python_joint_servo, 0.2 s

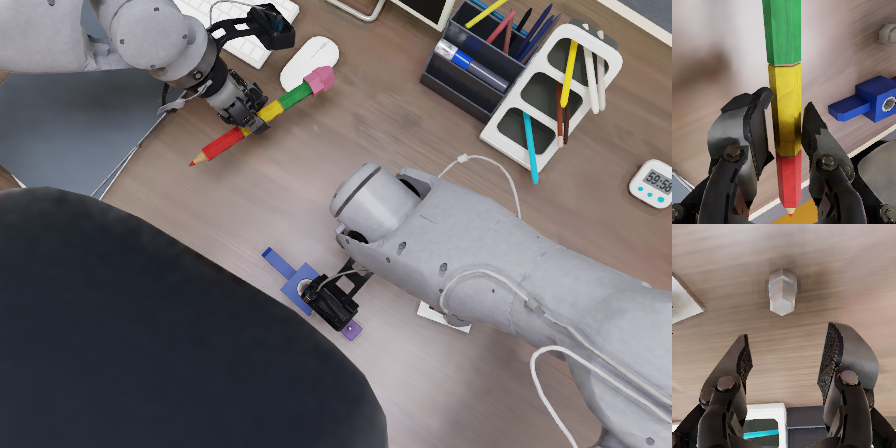R joints 19 -85 -43 -97 -75 -48 7, 324 -18 94, 0 1 -100, 16 99 1, 52. L joints 4 -26 11 -104 -16 8 -48, 381 207 149, 9 -41 -91, -36 -86 35, 20. Camera 194 -44 967, 15 9 -98, 54 -84 0
right.servo_j([0.333, -1.477, -0.752, -1.691, -1.301, -0.843, 0.122])
right.gripper.move(0.052)
left.servo_j([0.076, -0.453, 0.201, -1.821, -0.273, 0.146, -0.832])
left.gripper.move(0.020)

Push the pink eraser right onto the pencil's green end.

right.servo_j([0.336, -1.510, -0.799, -1.676, -1.280, -0.792, 0.112])
right.gripper.move(0.053)
left.servo_j([0.082, -0.452, 0.192, -1.821, -0.319, 0.193, -0.826])
left.gripper.move(0.000)
